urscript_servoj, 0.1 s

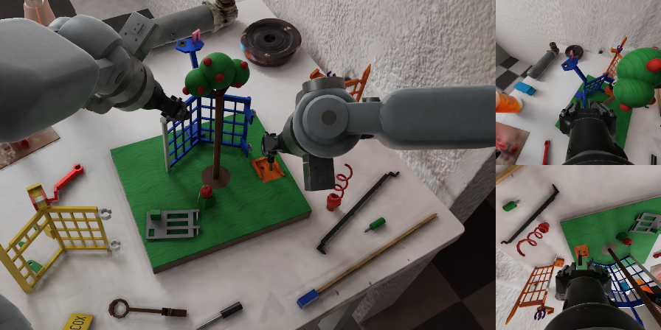R joints 2 54 -63 98 -53 6 -67, 562 -138 76, 50 -4 -86, 19 98 7, 28. L joints 142 68 -69 -72 -104 19 20, 640 15 159, 29 -49 -82, -85 -52 1, 24. Camera 66 184 845, 51 -28 -81, -38 -92 8
servoj([0.0307, 0.9368, -1.1055, 1.7026, -0.9305, 0.1004, -1.1726]) # right
rq_move(184) # right
servoj([2.4734, 1.1935, -1.2108, -1.2588, -1.8107, 0.3353, 0.3572]) # left
rq_move(194) # left

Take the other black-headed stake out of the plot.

servoj([0.0230, 0.9437, -1.1125, 1.6841, -0.9372, 0.1046, -1.1606]) # right
rq_move(182) # right
rq_move(193) # left
